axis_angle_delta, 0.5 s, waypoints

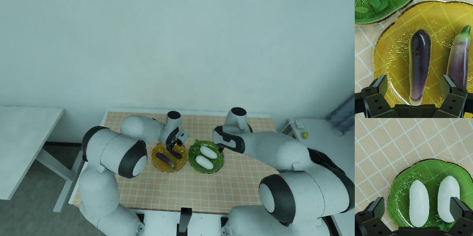R 423 -243 191, 0 0 -100, -84 54 0, 84. L 459 64 104, 0 0 -100, -83 55 0, 69. Camera -119 30 1128, 63 2 -78, 4 -100 1

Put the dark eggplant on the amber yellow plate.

right position: 0.0 0.0 0.0; rotation: -0.25 -0.12 0.96 0.1; gripper: 8.5
left position: -4.2 5.8 8.8; gripper: 8.5
